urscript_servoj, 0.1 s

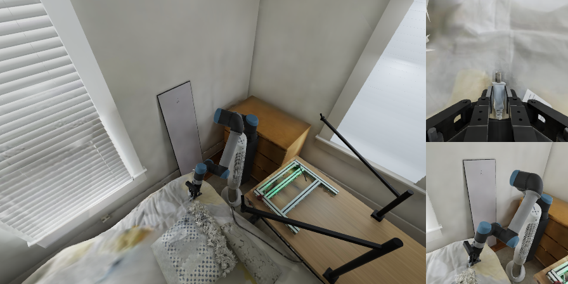R joints 26 -143 -81 -25 -275 13, 791 208 716, 37 8 -93, 20 -98 0, 16. Camera 1125 927 2120, -41 -56 -72, -81 59 0
servoj([0.4504, -2.4910, -1.4213, -0.4301, -4.8051, 0.2261])
rq_move(206)

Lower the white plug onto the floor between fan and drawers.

servoj([0.4523, -2.4352, -1.4532, -0.4514, -4.8056, 0.2284])
rq_move(255)
